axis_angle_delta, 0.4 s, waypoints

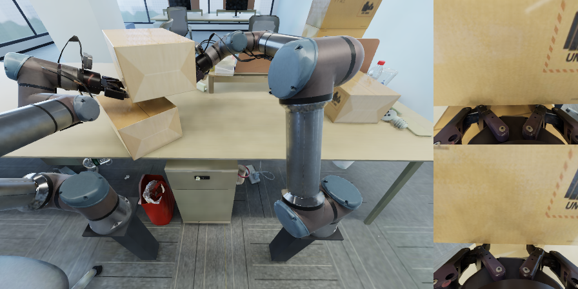R 444 166 207, -48 77 -42, 85 53 0, 87. L 341 324 211, 47 -75 -47, -85 -53 0, 88. Camera -278 -18 514, 72 1 -69, 1 -100 0

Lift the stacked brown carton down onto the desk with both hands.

right position: 0.3 -3.2 0.6; rotation: -0.16 0.01 -0.99 4.3; gripper: 8.8
left position: 1.4 -2.3 0.6; rotation: 0.18 0.01 -0.98 3.8
